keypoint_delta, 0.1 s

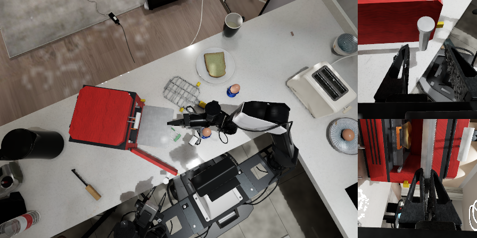R -35 706 110, -99 8 -7, -8 -100 1, 5. L -72 674 -153, 42 54 72, 87 -1 -50, 38. Camera 865, 0 98 18, 100 0 0

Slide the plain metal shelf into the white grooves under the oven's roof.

R487515503497480502500489502 L500500500496500502504500498
